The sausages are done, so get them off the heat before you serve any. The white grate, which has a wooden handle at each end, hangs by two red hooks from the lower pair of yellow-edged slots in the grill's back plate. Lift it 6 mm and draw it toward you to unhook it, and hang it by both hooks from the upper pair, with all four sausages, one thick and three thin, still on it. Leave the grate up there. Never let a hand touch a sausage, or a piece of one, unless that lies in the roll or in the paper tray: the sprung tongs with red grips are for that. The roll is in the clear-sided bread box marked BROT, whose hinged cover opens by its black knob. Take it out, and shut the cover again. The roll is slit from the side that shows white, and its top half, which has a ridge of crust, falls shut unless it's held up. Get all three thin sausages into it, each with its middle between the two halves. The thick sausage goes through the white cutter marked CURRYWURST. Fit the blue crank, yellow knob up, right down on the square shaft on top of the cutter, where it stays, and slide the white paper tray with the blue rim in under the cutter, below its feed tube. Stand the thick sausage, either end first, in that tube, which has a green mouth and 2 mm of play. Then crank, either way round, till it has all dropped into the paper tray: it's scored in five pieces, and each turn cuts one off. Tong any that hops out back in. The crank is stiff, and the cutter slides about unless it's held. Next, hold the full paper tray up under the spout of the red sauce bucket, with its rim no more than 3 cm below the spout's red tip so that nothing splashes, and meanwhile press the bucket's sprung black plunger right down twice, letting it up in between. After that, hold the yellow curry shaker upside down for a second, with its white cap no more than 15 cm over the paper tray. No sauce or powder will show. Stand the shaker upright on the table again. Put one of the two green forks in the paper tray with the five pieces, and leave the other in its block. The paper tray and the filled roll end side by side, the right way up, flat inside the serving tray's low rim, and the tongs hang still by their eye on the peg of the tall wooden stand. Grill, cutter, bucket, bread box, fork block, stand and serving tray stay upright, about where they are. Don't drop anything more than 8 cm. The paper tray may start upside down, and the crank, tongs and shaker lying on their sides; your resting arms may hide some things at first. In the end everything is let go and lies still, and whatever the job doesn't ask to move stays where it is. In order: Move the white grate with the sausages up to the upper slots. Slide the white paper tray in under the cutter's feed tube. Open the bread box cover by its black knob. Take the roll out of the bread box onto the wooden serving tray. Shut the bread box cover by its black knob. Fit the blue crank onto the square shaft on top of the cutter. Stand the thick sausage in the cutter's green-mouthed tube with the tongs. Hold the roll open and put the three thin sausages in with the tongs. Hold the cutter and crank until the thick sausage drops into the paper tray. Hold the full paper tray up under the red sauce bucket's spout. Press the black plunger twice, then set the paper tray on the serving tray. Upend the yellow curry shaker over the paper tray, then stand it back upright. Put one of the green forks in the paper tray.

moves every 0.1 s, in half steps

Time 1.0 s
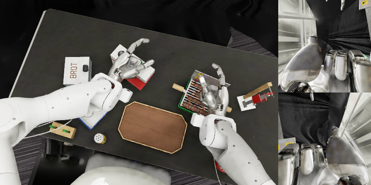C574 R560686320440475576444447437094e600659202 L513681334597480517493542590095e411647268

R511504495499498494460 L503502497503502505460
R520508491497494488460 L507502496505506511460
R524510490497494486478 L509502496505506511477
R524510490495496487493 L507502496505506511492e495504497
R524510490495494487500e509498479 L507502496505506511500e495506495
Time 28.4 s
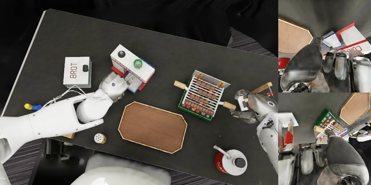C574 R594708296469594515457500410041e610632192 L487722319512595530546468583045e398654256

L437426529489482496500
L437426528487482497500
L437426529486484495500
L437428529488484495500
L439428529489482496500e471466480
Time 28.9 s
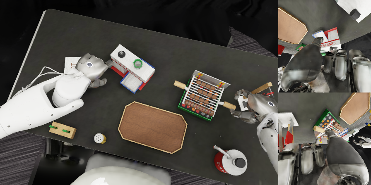C574 R594708296469594515457500410041e610632192 L470701327512597520531477592045e388642252

L439426527487484497500e475468481
L466460514493492498500
L493492504
hold
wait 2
L492508508498496499500e502508501
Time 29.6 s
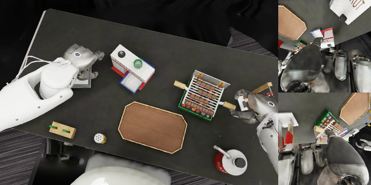C574 R594708296469594515457500410041e610632192 L464695330512598517525481595045e385639250

L472528527489486496500e508530500
L446554542480476494500e516554496
L426578536475470492500e515566486
L422584519475470490500e512560481
L445562503482480492500e508540484
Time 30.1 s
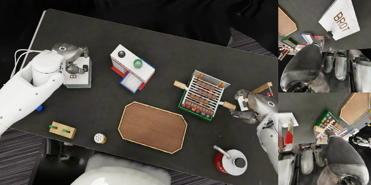C574 R594708296469594515457500410041e610632192 L447711339517599502501498600045e388651248

L481526496491492498500e502516493
L498504499
hold
hold
hold
L505512497
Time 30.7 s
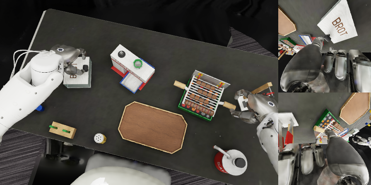C574 R594708296469594515457500410041e610632192 L446713338517599500499500600045e389653247

L511522495
L509518496
L504518499
L502524501
L504528499
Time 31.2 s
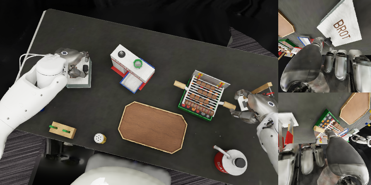C574 R594708296469594515457500410041e610632192 L448718338517599500499500600045e390656247

L502520500
L502506500500502500460
L500500500502502500460
L500500500502500500480
L500500502500500500480
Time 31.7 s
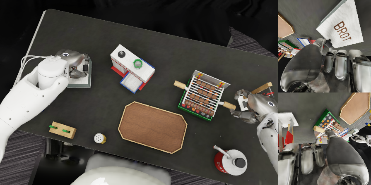C574 R594708296469594515457500410041e610632192 L448720338517599500499500600024e390656247

L500500502500500500480
L492490500
L484480500
L478478501
L477478499
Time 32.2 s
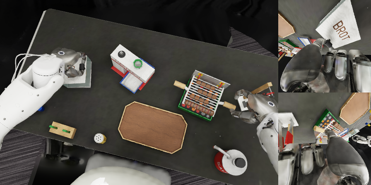C574 R594708296469594515457500410041e610632192 L445717338517599500499500600024e388654246

L475480500
L475482500
L475484500
L475486500
L484492502
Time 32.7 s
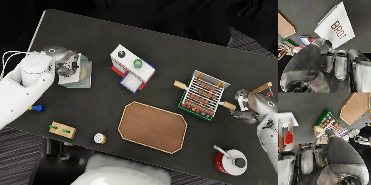C574 R594708296469594515457500410041e610632192 L438712338517598500499500600024e385649244

L484494500
L477492499
L482494500
L482496500
L475494500
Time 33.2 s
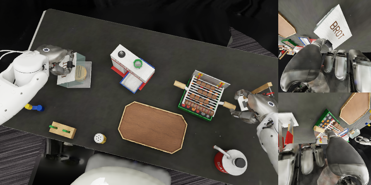C574 R594708296469594515457500410041e610632192 L434711338518598500500500600024e383647243

L482496500
L480496501
L473496500
L480498501
L480498501
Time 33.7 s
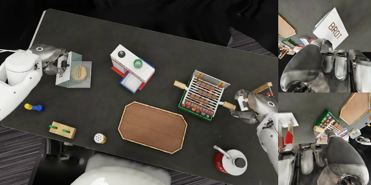C574 R594708296469594515457500410041e610632192 L429709338518598500500500600024e381644242

L473498500
L479500499
L479502499
L473502500
L471502501
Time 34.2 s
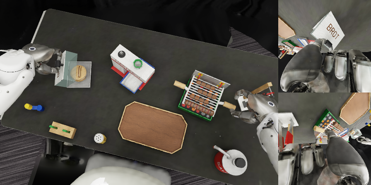C574 R594708296469594515457500410041e610632192 L423709338518598501500500600024e380642241

L477504499
L477506499
L473506498
L471506499
L479506499
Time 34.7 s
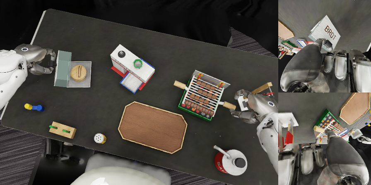C574 R594708296469594515457500410041e610632192 L416710338518598501499499600024e379640240

L481508498
L475510500
L473512498
L481510498
L483510498
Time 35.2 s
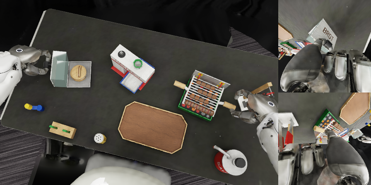C574 R594708296469594515457500410041e610632192 L410712338517598501499499600024e378640239

L479514499
L477516499
L484512500
L485512499
L485514497
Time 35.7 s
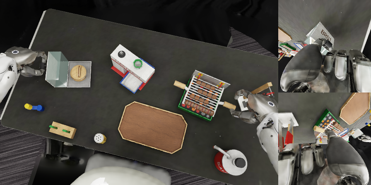C574 R594708296469594515457500410041e610632192 L405716338517598501499499600024e379641239

L487514499
L487514499
L489512498
L496506499500500500526
L500502500500500500526
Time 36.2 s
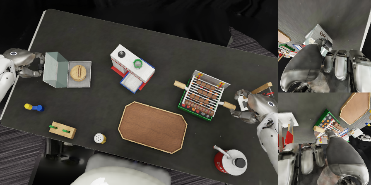C574 R594708296469594515457500410041e610632192 L402718338517599501499500600033e379642239

L500502500500500500518
hold
hold
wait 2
L498470499
L494440499
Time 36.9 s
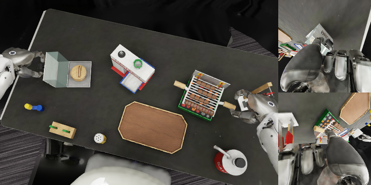C574 R594708296469594515457500410041e610632192 L402714337517598500499500600043e378640239

L492460502
L496492501
hold
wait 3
L529468499501506512500
L557436499502510526500
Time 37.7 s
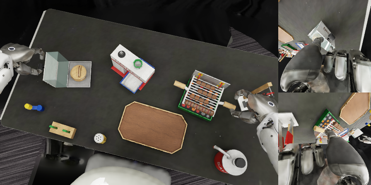C574 R594708296469594515457500410041e610632192 L406706337510599500502500600043e377636239

L560426502503510530500
L562426502505510530500
L564426503505510530539
L564428503505510528539
L537458501503504514517
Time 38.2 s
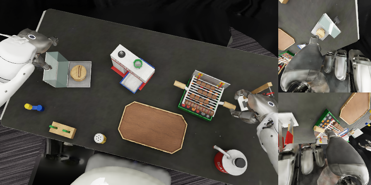C574 R594708296469594515457500410041e610632192 L422688337484599504511498599080e379635243

L508490500
hold
hold
L502520501499500504500e506510507
L511570504497500515500e521534520
L527618502496504526500e539558534
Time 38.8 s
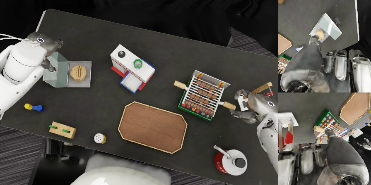C574 R594708296469594515457500410041e610632192 L424698338475597503512500599081e383640246

L551636498500510533500e555568542
L567622498505516536500e562562543
L569592498507518531500e558548537
L551552498507514519500e541530523
L521516501504506507500e516512508
